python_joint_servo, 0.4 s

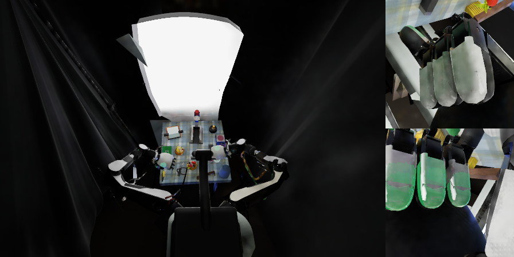R joints -33 -54 67 -96 59 -19, 369 -148 49, -25 -1 -97, 6 -100 0, 15, tips 50 97 67, 58 65 76, 27 85 -5, 45 78 -12, 57 80 -32. L joints 43 -43 65 91 -73 17, 281 219 66, -46 7 -89, -15 -99 0, 22, tips 37 -98 72, 40 -53 78, 18 -76 6, 34 -76 -8, 48 -75 -21. Camera -171 38 1256, 55 -1 -84, -1 -100 0
right.servo_j([-0.578, -0.950, 1.177, -1.676, 1.021, -0.336])
right.gripper.move(0.015)
right.move_thumb(0.050, 0.097, 0.067)
right.move_index(0.058, 0.065, 0.076)
right.move_middle(0.027, 0.085, -0.005)
right.move_ring(0.045, 0.078, -0.012)
right.move_little(0.057, 0.080, -0.032)
left.servo_j([0.757, -0.758, 1.141, 1.585, -1.278, 0.293])
left.gripper.move(0.022)
left.move_thumb(0.037, -0.098, 0.072)
left.move_index(0.040, -0.053, 0.078)
left.move_middle(0.018, -0.076, 0.006)
left.move_ring(0.034, -0.076, -0.008)
left.move_little(0.048, -0.075, -0.021)

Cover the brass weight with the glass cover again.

right.servo_j([-0.578, -0.949, 1.173, -1.676, 1.016, -0.336])
right.gripper.move(0.000)
left.servo_j([0.838, -0.800, 1.219, 1.534, -1.315, 0.310])
left.gripper.move(0.029)
left.move_thumb(0.037, -0.097, 0.072)
left.move_index(0.040, -0.054, 0.078)
